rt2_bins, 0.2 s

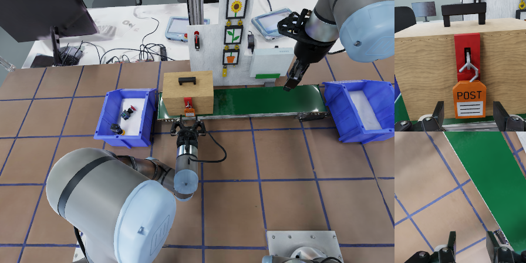R 549 -288 351, 0 0 -100, 86 -50 0, 39. L 562 47 134, 95 1 -30, -1 -100 -5, 62. Camera 183 -26 814, 41 5 -91, -1 -100 -6

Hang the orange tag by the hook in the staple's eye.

0 128 128 128 128 128 128 139 115 128 144 128 128 128 75
